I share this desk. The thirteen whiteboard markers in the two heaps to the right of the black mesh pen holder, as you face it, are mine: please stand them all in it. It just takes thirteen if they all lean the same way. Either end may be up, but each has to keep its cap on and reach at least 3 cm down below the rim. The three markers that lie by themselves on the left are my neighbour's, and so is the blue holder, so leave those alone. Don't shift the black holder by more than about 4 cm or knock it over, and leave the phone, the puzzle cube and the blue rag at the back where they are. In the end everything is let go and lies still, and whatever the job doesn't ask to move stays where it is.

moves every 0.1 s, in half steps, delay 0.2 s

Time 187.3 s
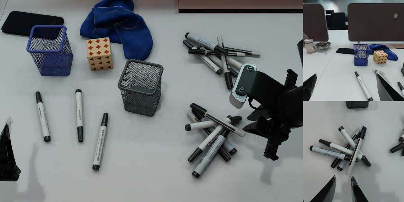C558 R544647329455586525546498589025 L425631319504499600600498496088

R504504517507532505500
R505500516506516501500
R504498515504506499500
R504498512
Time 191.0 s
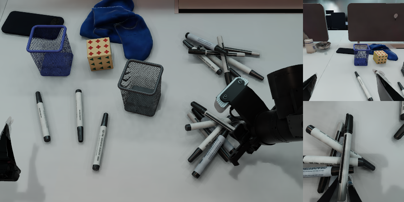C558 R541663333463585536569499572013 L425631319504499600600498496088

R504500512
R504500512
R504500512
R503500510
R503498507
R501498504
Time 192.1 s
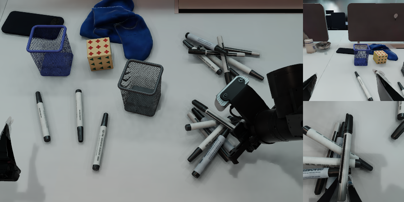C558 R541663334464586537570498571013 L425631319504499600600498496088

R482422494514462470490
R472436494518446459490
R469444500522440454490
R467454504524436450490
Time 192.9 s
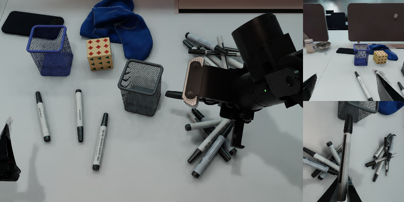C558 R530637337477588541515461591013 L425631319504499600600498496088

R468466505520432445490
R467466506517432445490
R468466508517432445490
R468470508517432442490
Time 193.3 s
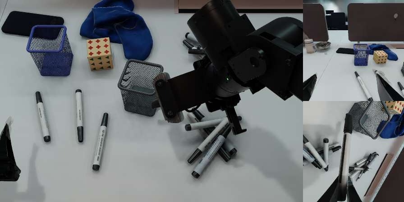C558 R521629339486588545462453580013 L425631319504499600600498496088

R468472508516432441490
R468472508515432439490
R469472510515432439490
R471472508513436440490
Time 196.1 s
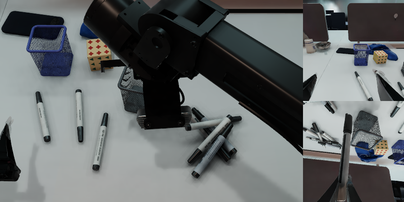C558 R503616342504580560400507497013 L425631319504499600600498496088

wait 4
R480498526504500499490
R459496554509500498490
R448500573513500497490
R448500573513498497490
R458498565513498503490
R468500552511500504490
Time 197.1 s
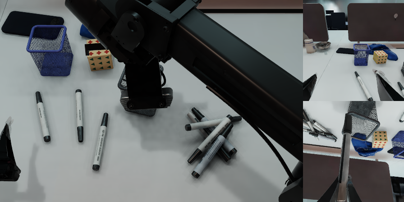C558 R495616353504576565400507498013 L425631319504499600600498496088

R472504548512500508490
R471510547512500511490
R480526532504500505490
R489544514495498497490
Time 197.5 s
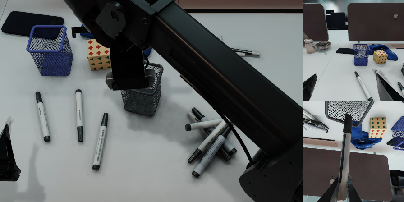C558 R489616363502571570400504498012 L425631319504499600600498496088

R493558503491498492490
R494566502491498495490
R493570503492498496490
R493566503493498498490
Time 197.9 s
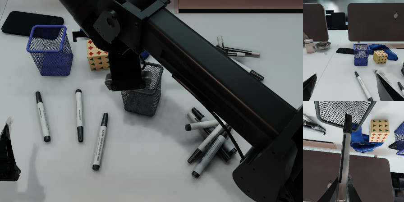C558 R488625366504573569400508498012 L425631319504499600600498496088

R493554503
R491552502
R491524502
R493498503
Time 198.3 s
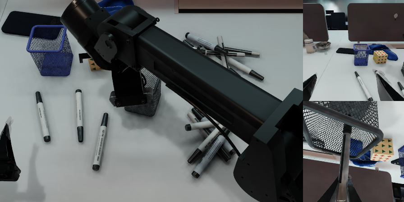C558 R489639366508576565401512497012 L425631319504499600600498496088

R494488502
R496490498
R496494498
R496494498
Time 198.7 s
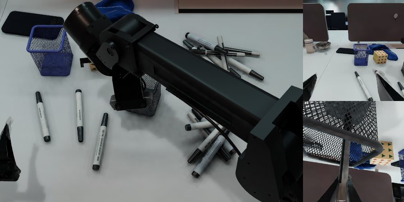C558 R488642367507575566401511498012 L425631319504499600600498496088

R496494498
R496494498
R496494498
R496494498
R496494498
R496494498
R497498500
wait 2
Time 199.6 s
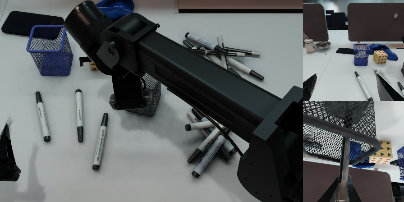C558 R488641367506575566401510497012 L425631319504499600600498496088

R499500498499500498514
R499500498499500498509
R499502498499500498506
R499508498
R499508498
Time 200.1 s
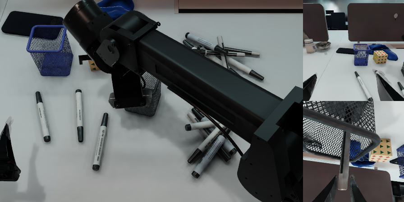C558 R488640367505575566400510497022 L425631319504499600600498496088

R499506498
R499474496
R498442491
R513428474493506508500
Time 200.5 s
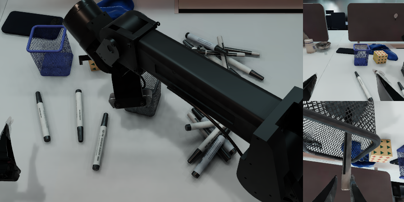C558 R488639367506575566401510497022 L425631319504499600600498496088

R530436458487514513500
R560470479476528527500
R583488507470540542500
R595508528467548548500
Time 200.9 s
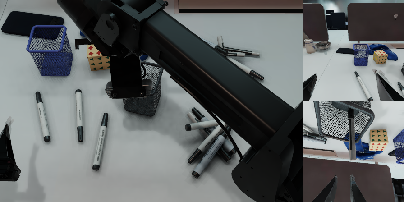C558 R490627363504578562400504501022 L425631319504499600600498496088

R592514531468548549500
R580520525468546549500
R573522523468546549500
R573530523465550546500
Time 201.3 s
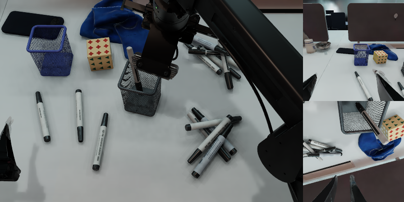C558 R508627369496589546408479533022 L425631319504499600600498496088

R570536523464550547500
R567548523462550546500
R563552521461550547500
R560556521461550547500
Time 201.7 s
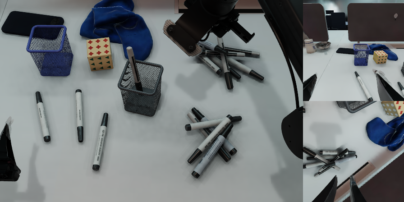C558 R527632376480593530436464568022 L425631319504499600600498496088

R556556522461550547500
R556556522461550547500
R555556520461552547500
R551550518464550547500
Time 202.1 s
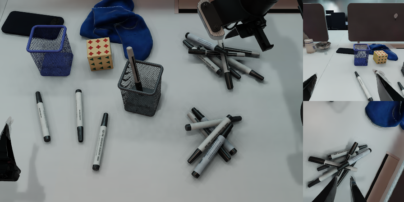C558 R539641381465591520467468589022 L425631319504499600600498496088

R548546521465548546500
R535536518472536538500
R522528511478528530500
R507510502486516521500
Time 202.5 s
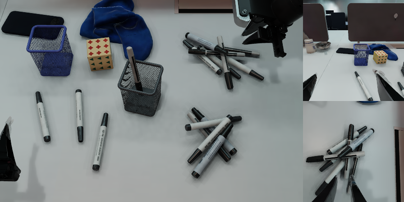C558 R552651386448584515504484599022 L425631319504499600600498496088

R492500499494506512500
R489498499496502508500
R490498498497502505500
R490496498498500507500
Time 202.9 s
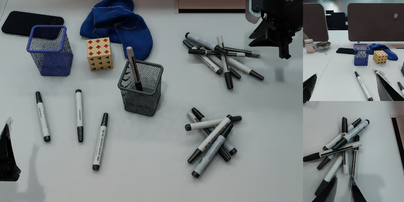C558 R555654387442580515514491599022 L425631319504499600600498496088

R493500498497500505500
R493498498497500505500
R492500496497500505500
R492504493497500505500
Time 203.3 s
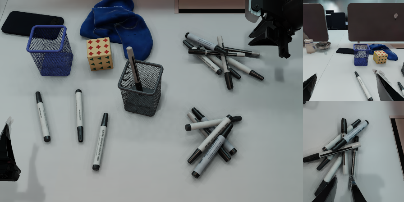C558 R555653387442580516514491599022 L425631319504499600600498496088

R493504495497500505500
R493494498499500506500
R493490501
R492492499
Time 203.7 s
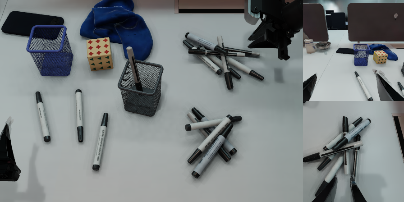C558 R555655387442580514514493599022 L425631319504499600600498496088

R493492498
R493494498499500506500
R493492498
R493492498
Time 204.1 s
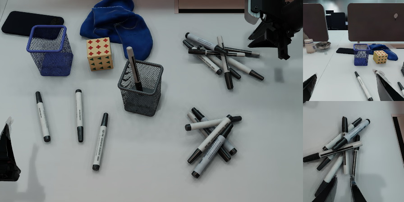C558 R555655387442580515514492599022 L425631319504499600600498496088

R493492498
R492492499
R493492498
R493492498
R494494499
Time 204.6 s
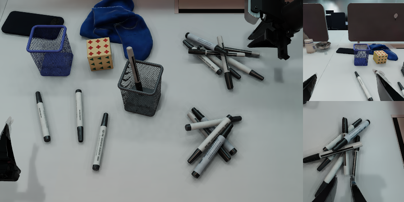C558 R555655387442580515514492599022 L425631319504499600600498496088

R496494498
R496494498
R495496497
R493496498
R494494499
R494494499
R496496498
R496496498
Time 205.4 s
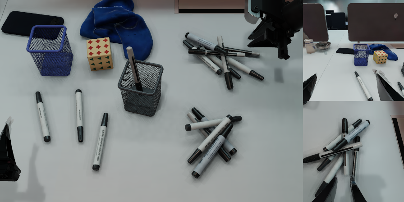C558 R555654387442580515514492599022 L425631319504499600600498496088

R494496499
R494496499
R495498497
R495498497
R496498498
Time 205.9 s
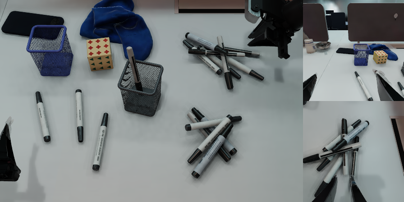C558 R555654387442580515514492599022 L425631319504499600600498496088

R496496498
R495498497
R495498497
R495498497
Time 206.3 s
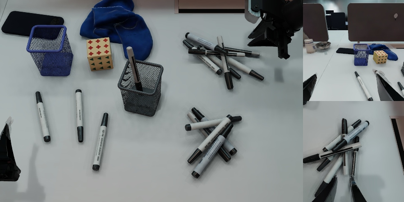C558 R555654387442580515514492599022 L425631319504499600600498496088

R495498497
R496498498
R494494499
R494494499
R496496498
R496498498
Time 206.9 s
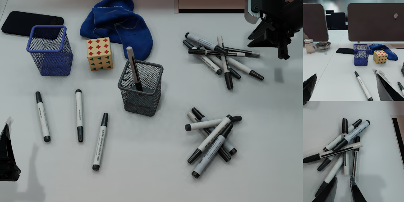C558 R555654387442580515514492599022 L425631319504499600600498496088

R496498498
R493496498
R493496498
R496498498
R486490496498506491504
R477484493499514480500
R465474492507526464500
R461468496515536455500
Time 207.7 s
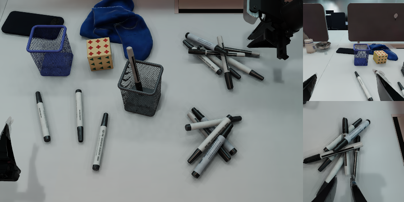C558 R554654386445582515516493598023 L425631319504499600600498496088

R462474500525548454500
R463482502531556459500
R469492507537558470500
R474494509542556479500
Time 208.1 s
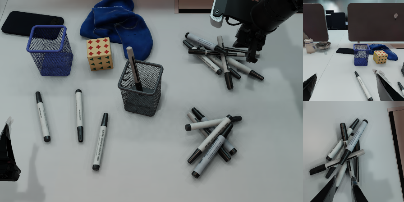C558 R545649382475591532531477592024 L425631319504499600600498496088

R482496509537546488500
R490492513532538495500
R500490513520524499500
R503490510510512500500
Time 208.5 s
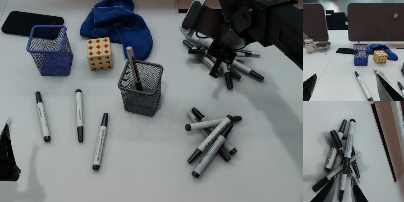C558 R538649381499584554549453574024 L425631319504499600600498496088

R503494507506506501500
R504496505
R504496505
R504494505
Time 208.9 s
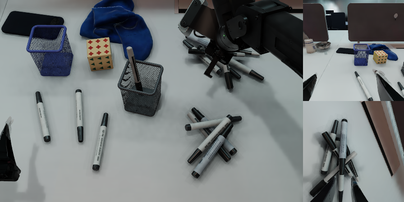C558 R538649381504581558553449568024 L425631319504499600600498496088

R504494505
R504496505
R504496505
R502496506
R504496505
R504496505
R504496505
R504496505
R504496505
R503496503
hold
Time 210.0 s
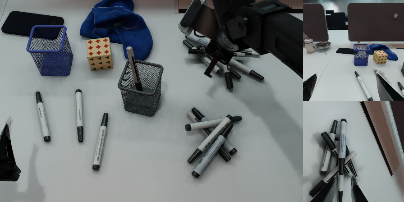C558 R538649382504581559554449567024 L425631319504499600600498496088

hold
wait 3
R502522509491502508500
R504542515484504515500
R500556516483502517500
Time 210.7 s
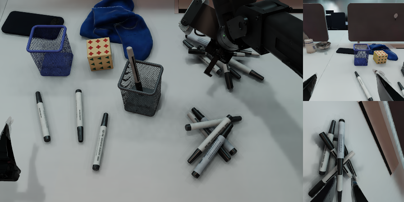C558 R538648382504580559555448566024 L425631319504499600600498496088

R499560511484502513500
R496550514491500508500
R491546515494498505500
R493528511498498504475
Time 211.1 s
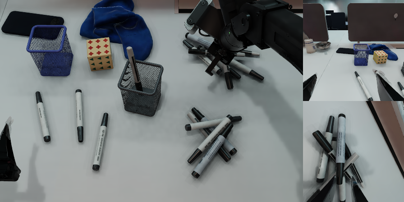C558 R540657385500585553560458568024 L425631319504499600600498496088

R494514505500498503475
R494504502500498503488
R494506499498498501488
R494506499498498501488
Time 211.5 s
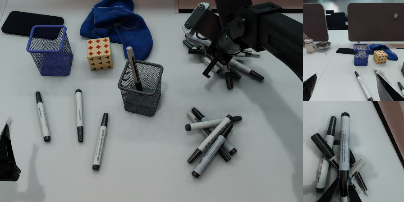C558 R539661387499585552561459568013 L425631319504499600600498496088

R496506498
R497506500
R498474494
R497442490
R493422475500480487490
R491420464503464475490
R487442449501446460490
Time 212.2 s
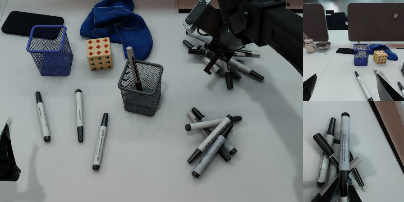C558 R540655386499586552560459569013 L425631319504499600600498496088

R486456444502436455490
R486466444502432449490
R486468447504430448490
R478468448504430448490
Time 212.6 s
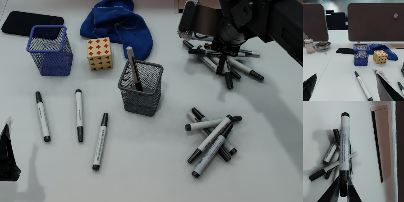C558 R537642378500584554525447581013 L425631319504499600600498496088

R473468447504432448490
R466468445503434446490
R463468445503436446490
R459466446503436446490
